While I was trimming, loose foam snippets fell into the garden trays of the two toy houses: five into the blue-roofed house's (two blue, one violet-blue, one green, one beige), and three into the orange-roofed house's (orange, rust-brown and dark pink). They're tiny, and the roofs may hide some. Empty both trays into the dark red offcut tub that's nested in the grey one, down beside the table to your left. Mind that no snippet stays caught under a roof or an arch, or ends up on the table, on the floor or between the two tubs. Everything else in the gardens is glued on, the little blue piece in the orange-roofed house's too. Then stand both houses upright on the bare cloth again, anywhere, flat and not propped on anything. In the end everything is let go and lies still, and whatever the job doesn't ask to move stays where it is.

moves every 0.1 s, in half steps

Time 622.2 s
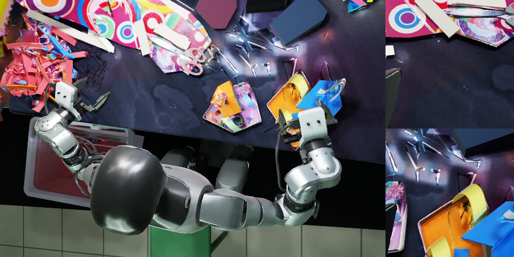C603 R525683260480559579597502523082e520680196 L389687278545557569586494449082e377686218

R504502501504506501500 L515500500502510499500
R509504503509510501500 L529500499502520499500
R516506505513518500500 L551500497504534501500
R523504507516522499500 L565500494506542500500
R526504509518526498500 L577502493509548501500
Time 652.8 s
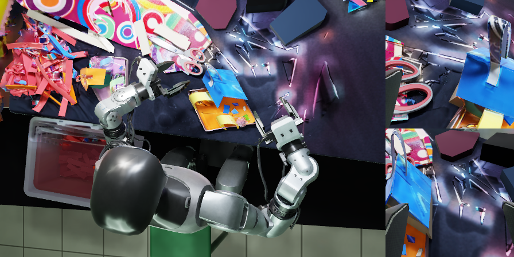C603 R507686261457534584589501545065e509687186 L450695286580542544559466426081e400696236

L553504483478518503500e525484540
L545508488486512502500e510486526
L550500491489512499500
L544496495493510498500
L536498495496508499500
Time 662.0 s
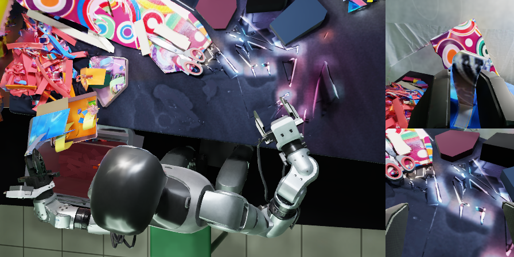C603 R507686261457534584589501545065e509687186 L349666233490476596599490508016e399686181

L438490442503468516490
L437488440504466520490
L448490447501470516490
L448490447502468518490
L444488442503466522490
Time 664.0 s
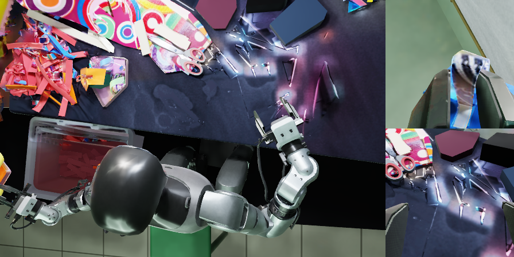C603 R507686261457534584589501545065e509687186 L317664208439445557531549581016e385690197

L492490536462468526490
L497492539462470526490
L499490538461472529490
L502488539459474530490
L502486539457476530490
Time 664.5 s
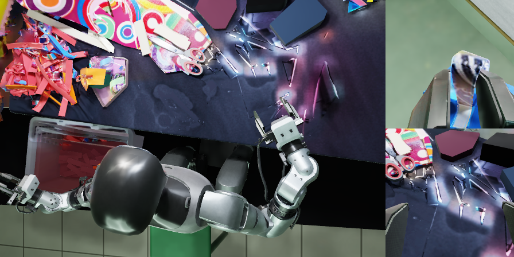C603 R507686261457534584589501545065e509687186 L316665216435447555505570572016e385691200

L504484541455480531490
L504484541455480531490
L505484542456482533490
L507484542456482535490
L506486538456484535490
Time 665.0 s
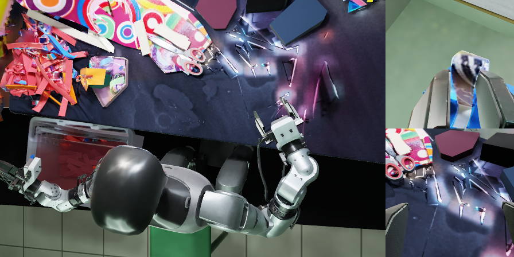C603 R507686261457534584589501545065e509687186 L317665225438450561481585550016e385693203

L505486536459486536490
L503488522470490526490
L502488520472492525490
L504486520474492525490
L504488520474492525490
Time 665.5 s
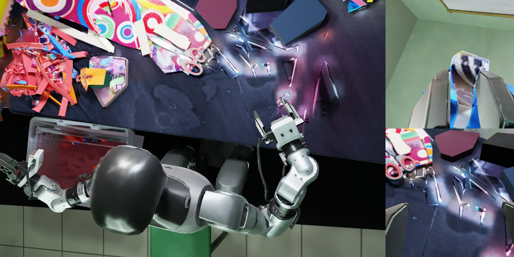C603 R507686261457534584589501545065e509687186 L318665230442452565463587532016e385693203

L504486511481494519490
L503490510483496518490
L503488510483496518490
L504490511479496521490
L504488511479494521490
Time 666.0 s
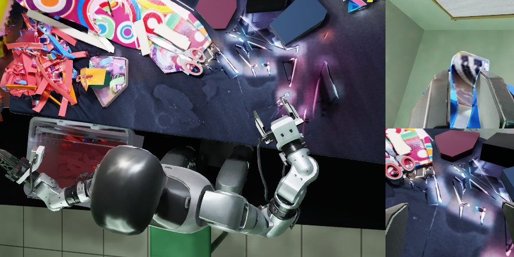C603 R507686261457534584589501545065e509687186 L319664233445452568454586523016e385693203

L503490510481496520490
L504488505486496515490
L502490499490498509490
L501486497494498508490
L499488498494500506490
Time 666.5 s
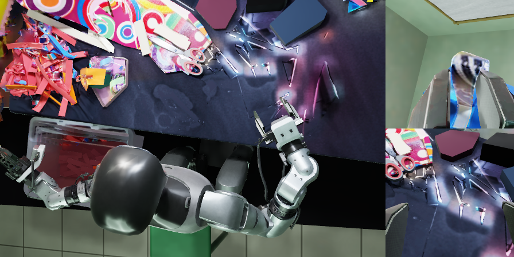C603 R507686261457534584589501545065e509687186 L319664235446453570449584518016e386693203

L499488498494500506490
L499490498495500506490
L500494500
hold
hold
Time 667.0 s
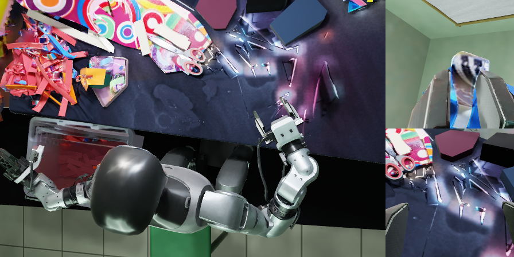C603 R507686261457534584589501545065e509687186 L319663234447453571447583516016e385692202

hold
hold
hold
hold
hold
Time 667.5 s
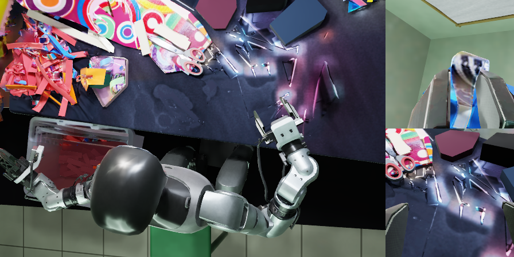C603 R507686261457534584589501545065e509687186 L319663234447453571447583516016e385692202

hold
hold
hold
hold
hold
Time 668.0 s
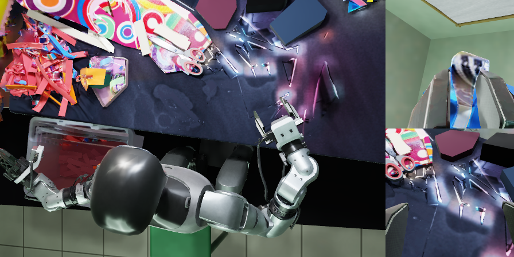C603 R507686261457534584589501545065e509687186 L319663234447453571447583516016e385692202

hold
hold
hold
hold
hold
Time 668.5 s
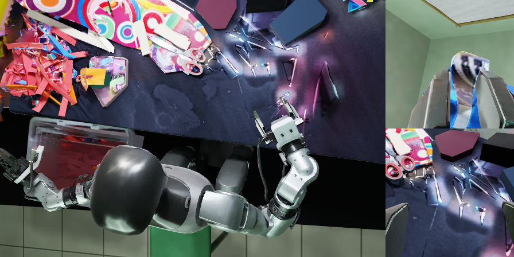C603 R507686261457534584589501545065e509687186 L319663234447453571447583516016e385692202

hold
hold
hold
hold
hold
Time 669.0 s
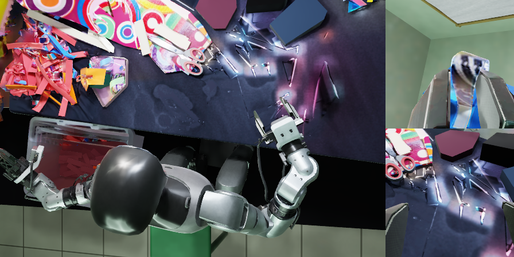C603 R507686261457534584589501545065e509687186 L319663234447453571447583516016e385692202

hold
hold
hold
hold
hold
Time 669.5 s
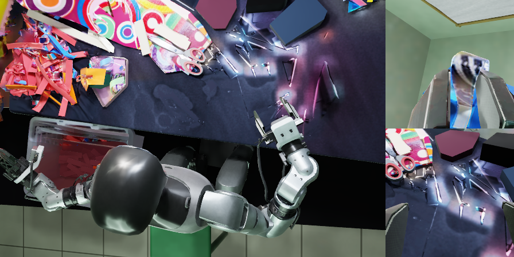C603 R507686261457534584589501545065e509687186 L319663234447453571447583516016e385692202

hold
hold
hold
hold
hold
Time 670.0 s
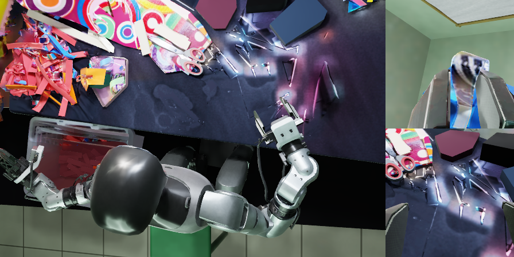C603 R507686261457534584589501545065e509687186 L319663234447453571447583516016e385692202

hold
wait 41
L500506500495494506490
L501514502491490511490
L501522504484482517490
L502530508482478522490
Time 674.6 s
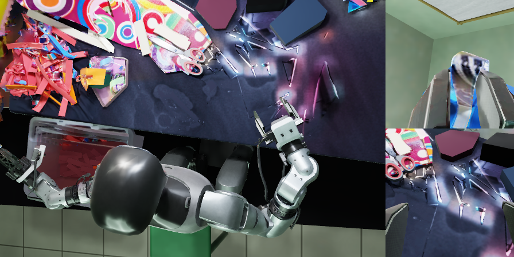C603 R507686261457534584589501545065e509687186 L319666234446453570441580507016e387693202

L502532508479476525490
L500530508477476528490e522512491
L500528508479478525490e521508487
L502526508482480522490
L502518508487484519490
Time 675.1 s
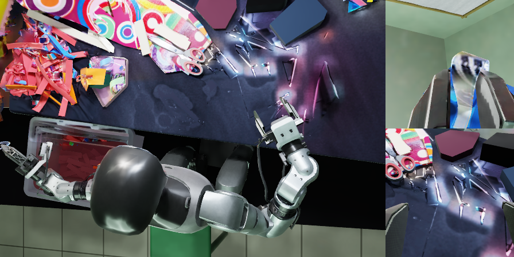C603 R507686261457534584589501545065e509687186 L319672236443454567428568486016e391696201

L501512504491490511490
L501510504492492509490e506498486
L503512501492492509490e507498481
L503514501493490511490
L501514502493488511490
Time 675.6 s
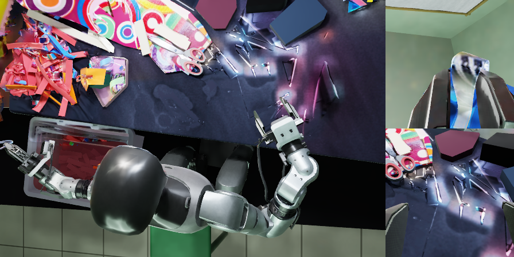C603 R507686261457534584589501545065e509687186 L320674237442453567424561477016e392696199

L498516501492488509490
L500514500493492504490e503498489
L500508500e502496487
L499506498
hold
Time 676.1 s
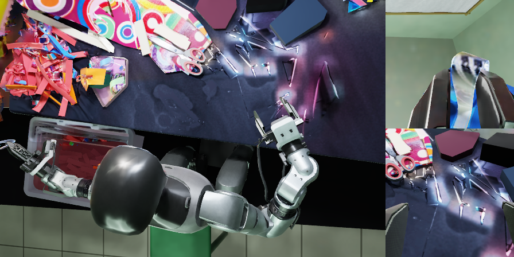C603 R507686261457534584589501545065e509687186 L320676237441454567423557472016e393695198

L499502496
L499502496
hold
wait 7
L500498500504502492490
L497498499505504484490
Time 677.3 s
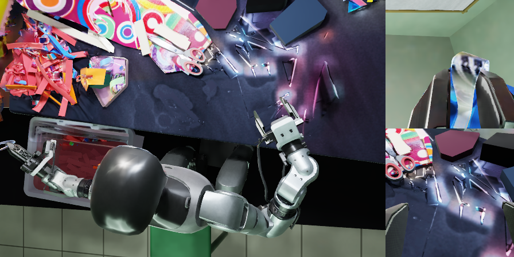C603 R507686261457534584589501545065e509687186 L319676236439455565425560472016e393695198

L498494501508508470490
L497492499510510464490e501484464
L499490498513512460490e502484466
L499492503514512458490
L499494504516510457490
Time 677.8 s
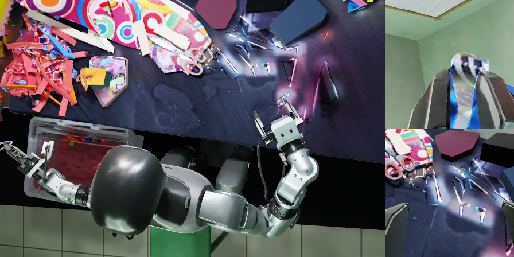C603 R507686261457534584589501545065e509687186 L318675236432468566444581482016e394693193

L499490498517506459490
L499490496517504459490
L499488496517504459490
L499488496517504461490
L499488496517502461490
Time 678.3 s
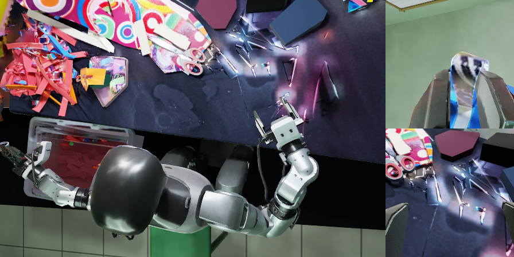C603 R507686261457534584589501545065e509687186 L317674235425483564472596494016e394693192

L499488496517500461490
L497486497519498461490
L497486497522498462490
L497486497522496462490e494498502
L497488497520496462490
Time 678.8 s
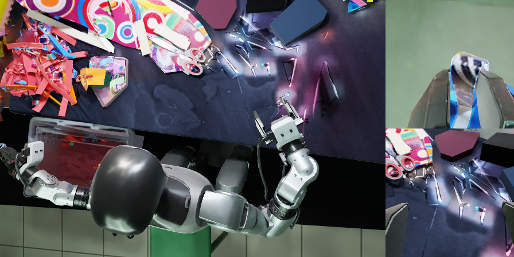C603 R507686261457534584589501545065e509687186 L316673234420497561502600508016e393694194

L497490499520494462490
L501494502514498477490
L500494500507498489490
L500496500
L500496500
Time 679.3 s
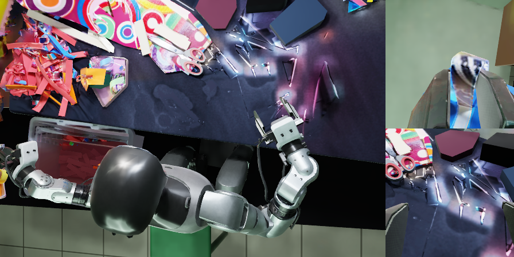C603 R507686261457534584589501545065e509687186 L316673234419504559517597516016e392694195

L503494501
L503494501
L501496502
hold
hold
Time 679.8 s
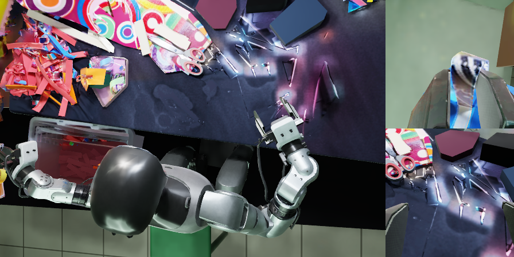C603 R507686261457534584589501545065e509687186 L316672234419503559516598516016e392693194

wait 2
L500498494504504492490
L500494487508508485490
L502490480515514474490
L504490478519518467490
L503490476521518460490
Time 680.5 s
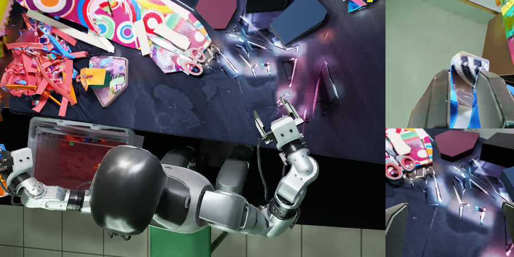C603 R507686261457534584589501545065e509687186 L317670231426510566531593520016e390690192

L503490476520518458490
L504492478520516456490
L504496478517514455490
L505498482515512455490
L505500484515510454490
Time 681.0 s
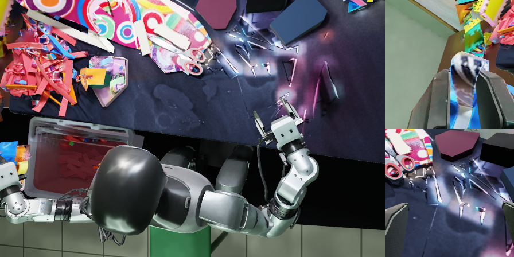C603 R507686261457534584589501545065e509687186 L318668228440523576561576525016e385684188

L505502490512508452490
L504502492510506451490
L505506494507504450490
L505508494505502450490
L505510494505498448490
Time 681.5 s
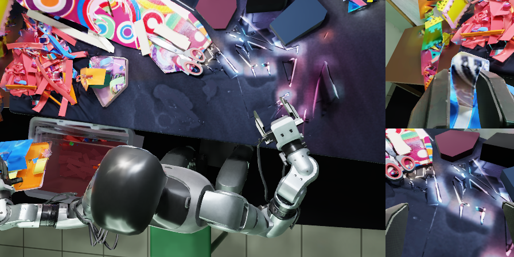C603 R507686261457534584589501545065e509687186 L319668227454538580584549525016e380676187

L505510494503498449490
L505510496501496449490
L505512496499494450490e484444490
L505514496497492451490e487442492
L508518498495490449490
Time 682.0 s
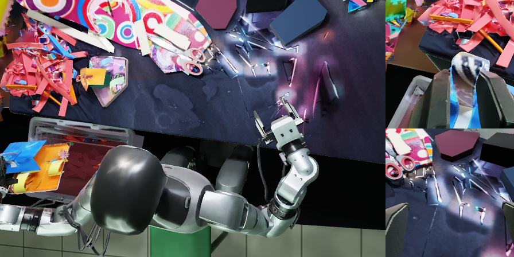C603 R507686261457534584589501545065e509687186 L320670227468554578595519526016e375665186

L506518500493488452490
L506518498491486450490
L505520496490482453490
L505520496488480454490
L506522494487478458490e489450520
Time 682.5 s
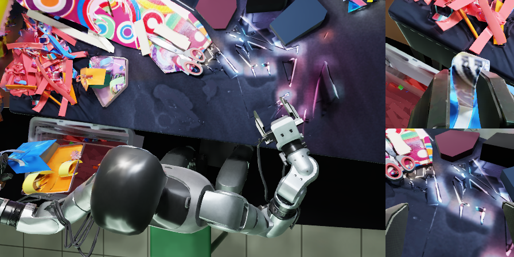C603 R507686261457534584589501545065e509687186 L321673229481569569593491535016e371655191

L505520494486478462490e490452522
L505518494491480469490
L502516499494482475490
L501516496493482477490
L502514493491482478490
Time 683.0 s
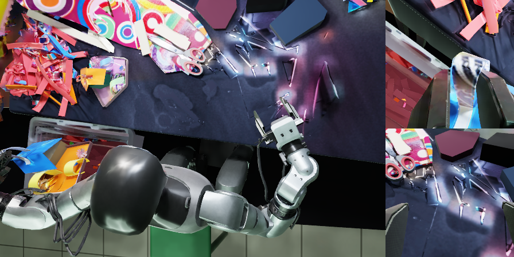C603 R507686261457534584589501545065e509687186 L322676230488578561586478546016e369648196

L501512491490484480490
L501508489494488487490
L498506488498490494490e503488501
L498504486501492497490e504492492
L499502490501494497490
